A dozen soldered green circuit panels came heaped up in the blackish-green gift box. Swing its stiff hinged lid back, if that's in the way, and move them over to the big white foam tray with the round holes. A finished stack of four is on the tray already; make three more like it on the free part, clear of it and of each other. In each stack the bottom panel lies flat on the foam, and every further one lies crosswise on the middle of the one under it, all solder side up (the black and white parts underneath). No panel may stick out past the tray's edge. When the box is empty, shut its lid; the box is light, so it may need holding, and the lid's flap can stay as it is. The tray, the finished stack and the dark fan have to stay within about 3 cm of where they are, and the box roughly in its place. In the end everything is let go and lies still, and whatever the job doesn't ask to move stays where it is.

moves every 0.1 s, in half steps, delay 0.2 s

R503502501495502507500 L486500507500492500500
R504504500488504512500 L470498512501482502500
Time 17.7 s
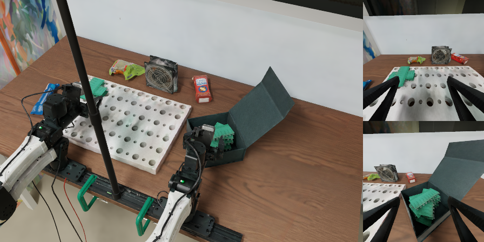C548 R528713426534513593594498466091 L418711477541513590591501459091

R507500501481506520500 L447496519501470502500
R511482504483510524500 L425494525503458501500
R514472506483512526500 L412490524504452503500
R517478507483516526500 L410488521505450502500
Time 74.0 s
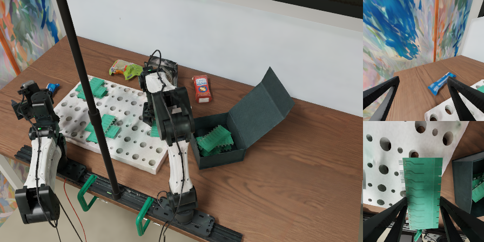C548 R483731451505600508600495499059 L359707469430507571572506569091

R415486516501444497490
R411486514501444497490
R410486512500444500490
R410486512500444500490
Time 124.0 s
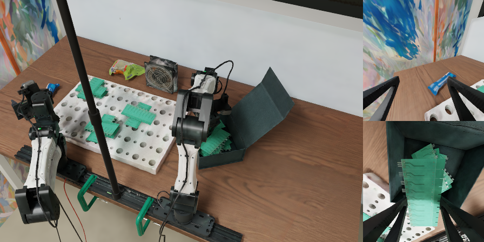C548 R527731449509599507542502409059 L359707469430507571572506569091

R411494545506474504490
R410498543504474505490
R409498541504474505490
R410496543507474505490
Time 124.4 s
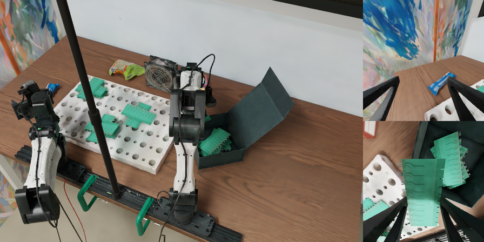C548 R514730456508599511554505416059 L359707469430507571572506569091

R409496541507474505490
R407496542507472505490
R406496545509472505490
R406496545509472505490
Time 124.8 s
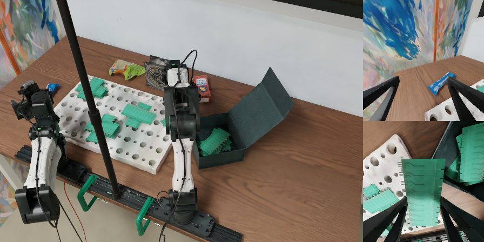C548 R501731461505599512565506424059 L359707469430507571572506569091

R405496543508470503490
R405496543508470503490
R404498541508468503490
R405498539508468503490
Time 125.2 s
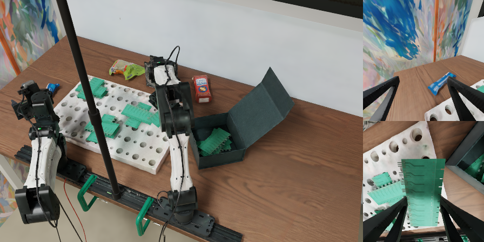C548 R488731467502599516574509434059 L359707469430507571572506569091

R405498539508468503490
R408498535508468503490
R416512533505470502490
R426524531505474502490
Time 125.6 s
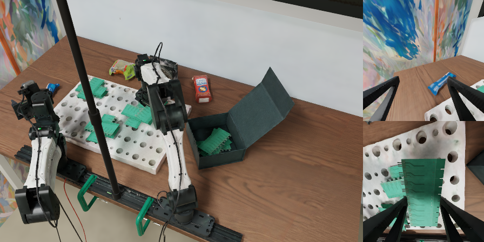C548 R475731474500598519583511445059 L359707469430507571572506569091

R438530528503476501490
R443526525505480502490
R456510519505484502490
R467510514505488502490
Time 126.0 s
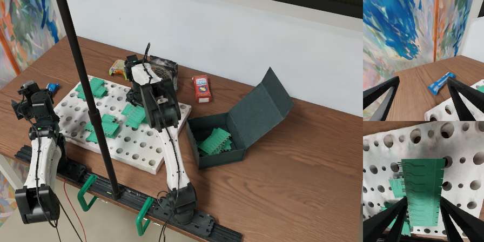C548 R466736478498598520588511454059 L359707469430507571572506569091

R473512513504490503490
R476518514504492503490
R477520511504492503490
R476516509504492503490
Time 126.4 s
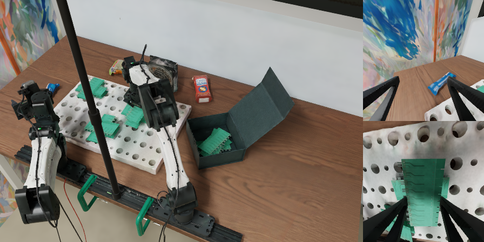C548 R463739480497598521589512456059 L359707469430507571572506569091

R478516506501492502490
R479522503500492500490
R478522504501492502490
R479514503501492502490
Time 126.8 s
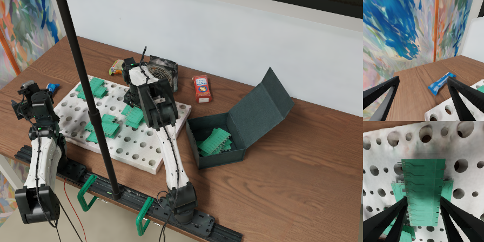C548 R463741482497598522589513456059 L359707469430507571572506569091

R480508501501492502490
R481508498501492502490
R481506498501492502490
R481506498500492500490
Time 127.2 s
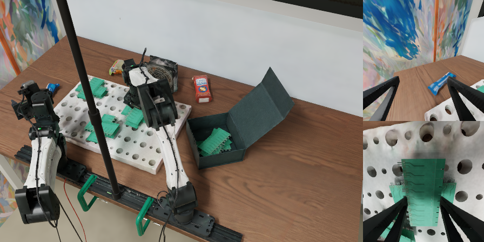C548 R462743482497597522589513456059 L359707469430507571572506569091

R482506495498492501490
R483506497500494500490
R488502499
R494498501
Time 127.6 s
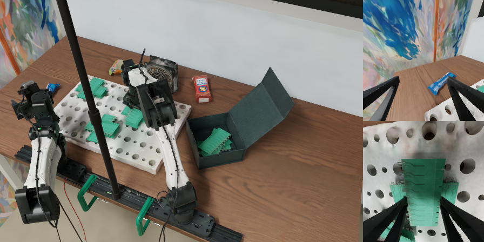C548 R461743482497598522590513458059 L359707469430507571572506569091

hold
hold
hold
R498498501501500502532
R500500500501500502532
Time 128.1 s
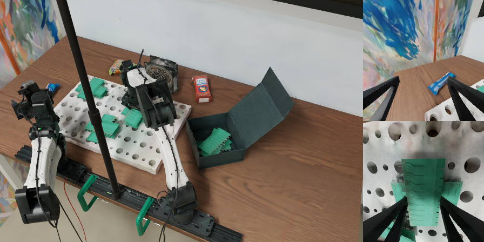C548 R460744482496597522590513459059 L359707469430507571572506569091

R500500500498500501519
hold
hold
hold
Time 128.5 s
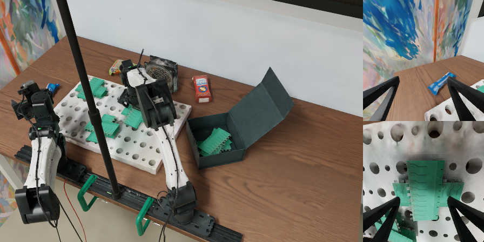C548 R460744482495597523590514459090 L359707469430507571572506569091

R504466500
R506432499
R527428496503506501500
R548434490504512503500
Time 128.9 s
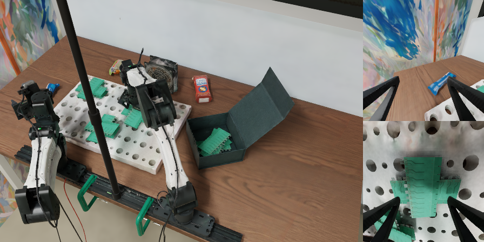C548 R460742481496598519591511459090 L359707469430507571572506569091

R560444482502516504500
R578450474502520504500
R585462468502522504500
R577472467501522502500
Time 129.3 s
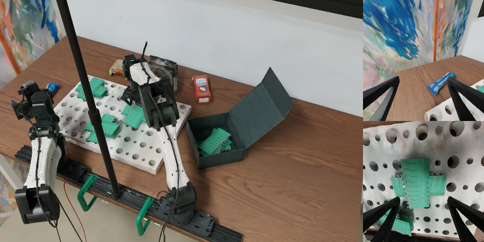C548 R465736478497598517589510456090 L359707469430507571572506569091

R578476469501524502500
R582476467501524502500
R586476463499526503500
R564474476504520503500
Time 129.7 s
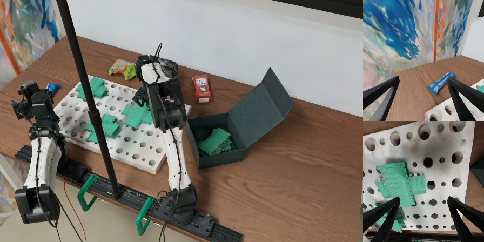C548 R478735473499599514585508447090 L359707469430507571572506569091

R561476475504520503500
R567480468501522502500
R584480462500526500500
R565480473503520501500
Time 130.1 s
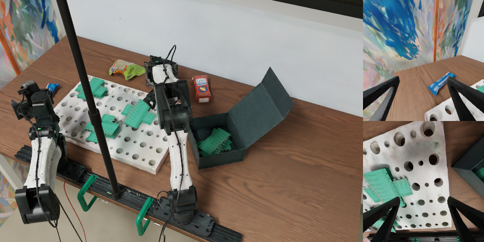C548 R488734468500599512579507440090 L359707469430507571572506569091

R564480472502520499500
R569482464500520500500
R584484458499524498500
R566482466502518499500
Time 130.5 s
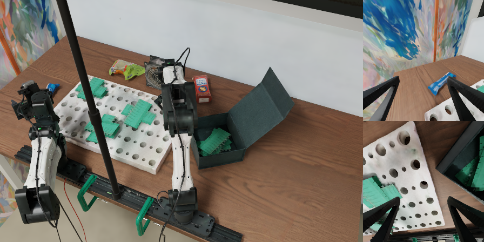C548 R498733464501599510573506432090 L359707469430507571572506569091

R561482466501516497495
R568484461499516498495
R585486455498520496500
R564486463498516496500
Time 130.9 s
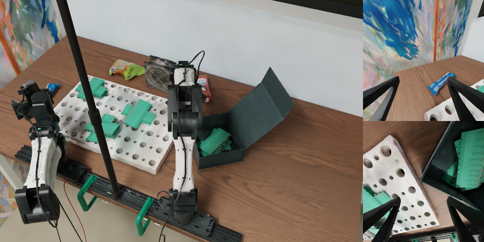C548 R509733460502600509566505425087 L359707469430507571572506569091

R561484462498516496500
R569486458498516496500
R586486452497520495500
R566486462499514494500
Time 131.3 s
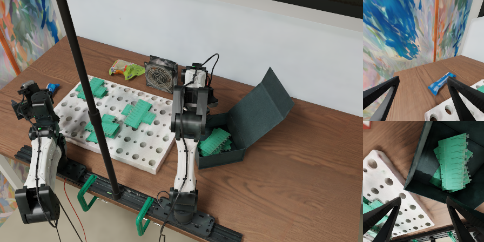C548 R518732456503600507560504420086 L359707469430507571572506569091

R558500463499514494500
R557510462498514492500
R562514459497516493500
R558510468498514492500
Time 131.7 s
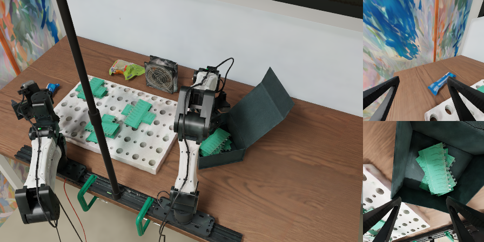C548 R529733450503600503551501414086 L359707469430507571572506569091

R540514477501508493500
R524520482501504493500
R514522482499502494500
R513518485497504495500
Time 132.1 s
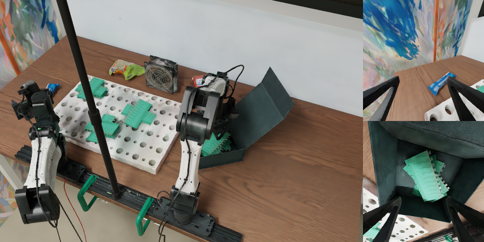C548 R536737447504600503546501411086 L359707469430507571572506569091

R514516487497504495500
R515518486497504495500
R515524484497504495500
R514526482496504495500
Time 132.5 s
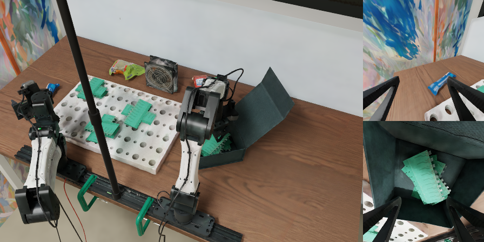C548 R536739447505600504546501411086 L359707469430507571572506569091

R514520482494504496500
R514514482494504496500
R514512482496504495500
R513510485496504495500
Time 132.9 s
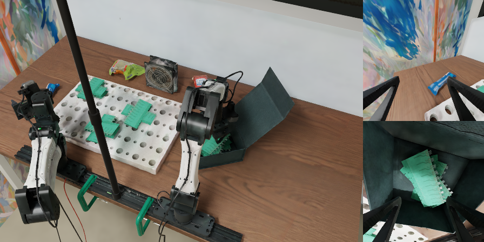C548 R536741447505600504546501411086 L359707469430507571572506569091

R515510484496504495500
R515508484496504495500
R512506488
R505504493
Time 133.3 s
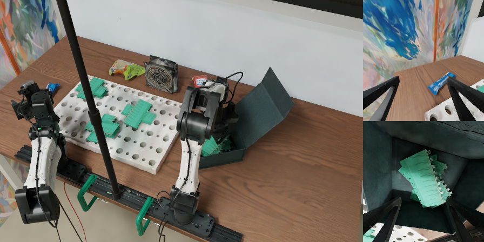C548 R536742446505600503546501411086 L359707469430507571572506569091

R503502496
hold
hold
hold
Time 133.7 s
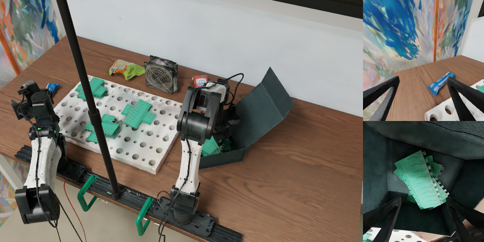C548 R537743445507600502545499411086 L359707469430507571572506569091

hold
R502502504500490500493
R503504507499478498493
R505508511499464498500
R504512513498454496500
R504514513496448495500
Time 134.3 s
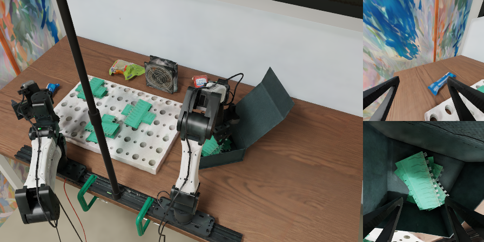C548 R538743446507600502549499413079 L359707469430507571572506569091

R505514511496444495500
R502518508496458497500
R501520506499472498500
R498524501497484499500
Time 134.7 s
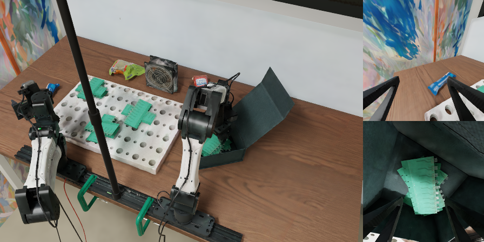C548 R539745447508600504568497426079 L359707469430507571572506569091

R496524497496490500500
R496522497496494500500
R497522499
R496522500
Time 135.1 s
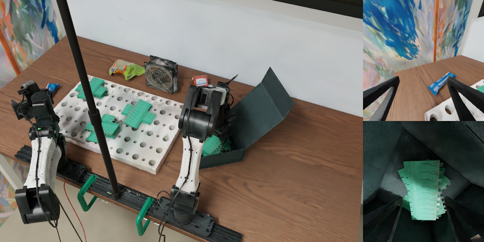C548 R539748448509599504573496432079 L359707469430507571572506569091

R495516498
R495510498
R496504500
R495504503
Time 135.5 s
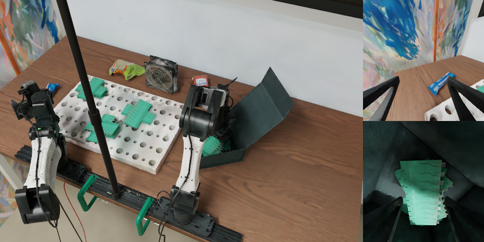C548 R540751448509599503573495432079 L359707469430507571572506569091

R495504503
R496504502
R496502502
R496500502
R496500502
R496500502
